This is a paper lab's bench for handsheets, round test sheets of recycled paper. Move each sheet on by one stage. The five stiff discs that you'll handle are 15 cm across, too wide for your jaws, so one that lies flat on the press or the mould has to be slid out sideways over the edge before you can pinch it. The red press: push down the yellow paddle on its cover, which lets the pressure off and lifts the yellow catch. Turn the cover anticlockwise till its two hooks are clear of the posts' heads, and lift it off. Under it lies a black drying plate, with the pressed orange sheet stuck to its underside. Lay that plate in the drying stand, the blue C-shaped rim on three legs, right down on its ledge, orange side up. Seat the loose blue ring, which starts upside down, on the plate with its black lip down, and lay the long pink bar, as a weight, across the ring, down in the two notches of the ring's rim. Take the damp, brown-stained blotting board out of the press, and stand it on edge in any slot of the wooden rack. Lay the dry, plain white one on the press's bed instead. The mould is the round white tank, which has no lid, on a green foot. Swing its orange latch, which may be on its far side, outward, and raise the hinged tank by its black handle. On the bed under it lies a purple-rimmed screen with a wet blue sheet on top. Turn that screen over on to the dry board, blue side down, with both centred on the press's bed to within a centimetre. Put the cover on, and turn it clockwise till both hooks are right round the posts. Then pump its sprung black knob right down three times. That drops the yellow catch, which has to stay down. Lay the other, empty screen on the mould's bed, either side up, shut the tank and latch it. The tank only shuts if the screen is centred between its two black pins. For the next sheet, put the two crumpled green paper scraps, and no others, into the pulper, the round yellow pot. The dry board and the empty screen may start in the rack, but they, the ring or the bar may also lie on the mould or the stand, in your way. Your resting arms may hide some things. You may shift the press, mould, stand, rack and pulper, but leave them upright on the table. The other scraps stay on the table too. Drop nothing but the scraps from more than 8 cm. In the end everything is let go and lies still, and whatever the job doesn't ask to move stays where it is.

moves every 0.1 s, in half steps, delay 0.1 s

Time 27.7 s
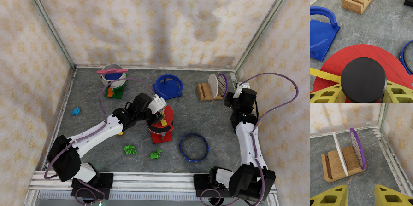C560 R605693374522553582597499475023 L514703352563566540555499416034

L502496498
L502496498
L502496498
L487486511511494487490
L470476525520484476490
L425486536525468471490
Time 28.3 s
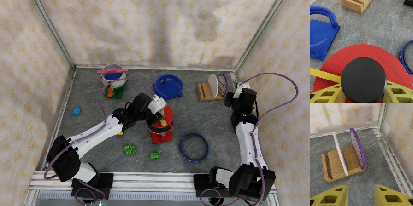C560 R605693374522553582597499475023 L513702352564565542555499417034

L390498546525454471490
L370512550522446476490
L364516550520444478490
L364518546516444482490
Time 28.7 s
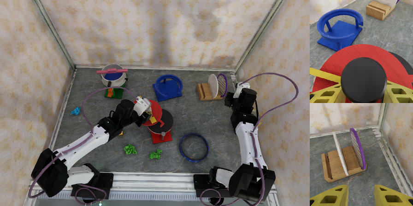C560 R605693374522553582597499475023 L495703356560554559570500429034

L362522542514444484490
L359526539513446487490
L357532535509446489490
L356538529507448493490
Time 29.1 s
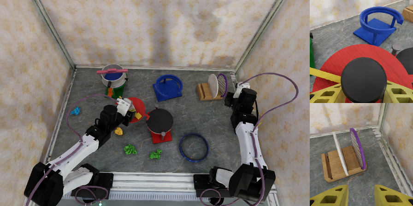C560 R605693374522553582597499475023 L472707361543548576587500451034

L358540525505450493490
L357544519504450496490
L359546517504452496490
L361548512500452498490
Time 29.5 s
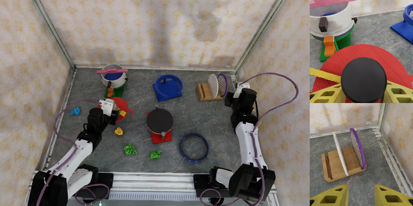C560 R605693374522553582597499475023 L448714365522547585597499476034

L360552508498454498490
L364560504492454497490
L367578498484456498490
L391602481469462495490
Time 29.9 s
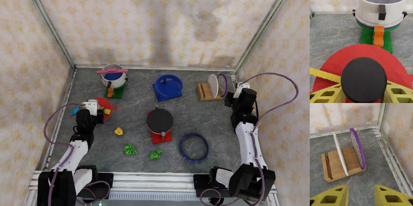C560 R605693374522553582597499475023 L424719366499549587600499502034

L414616469459468492490
L451610473467480493490
L478602478475490495490
L493576487487494495490
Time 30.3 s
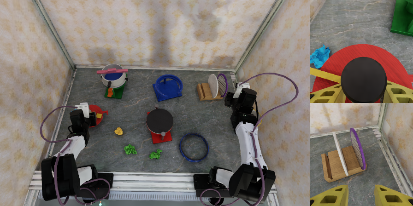C560 R605693374522553582597499475023 L412733364488563577599499517034

L495558490496496498490
L495540492
L495530492
L497526490
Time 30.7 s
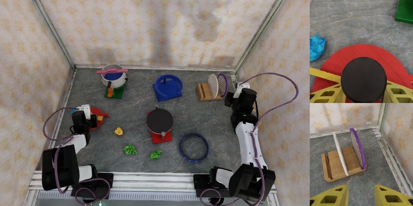C560 R605693374522553582597499475023 L411738364488565575599499517034

L497528486
L498532484496496496490
L498532484494496497490
L498530484494496497490
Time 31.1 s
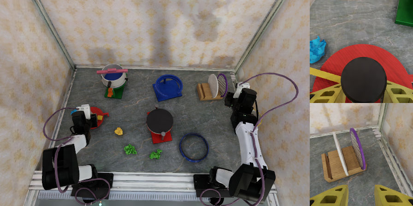C560 R605693374522553582597499475023 L411738364487564576599499517034

L497518490
L496506496
hold
hold
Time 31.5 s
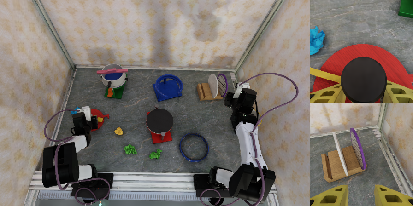C560 R605693374522553582597499475023 L411741362487566574598498518034

hold
hold
R483508494501486492500 L500502500500500500529
R467516487501472486500 L500500500500500500529
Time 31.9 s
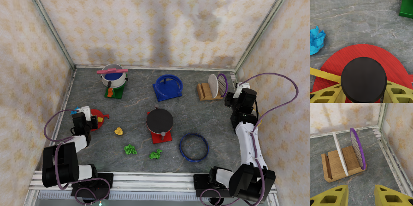C560 R605693374522553582597499475023 L411741362487565575598498519037

R441530478501448472500 L505490485498500500521
R418538468504430463500 L509486467
R404534466512418457500 L522466445494504499500
R398528468517412452500 L537456426492508499500
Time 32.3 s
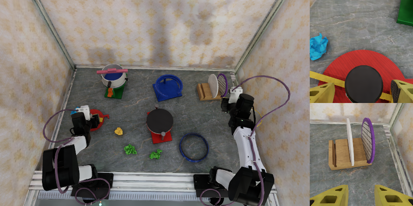C560 R598700370510554584599488496023 L411736363487562578598498519061

R394526471523410449505 L579476427484530500485
R394524471527408449505 L616504434476548498485
R392526469533408448505 L645532443468564501478
R394526467537408450500 L653532448470572503486
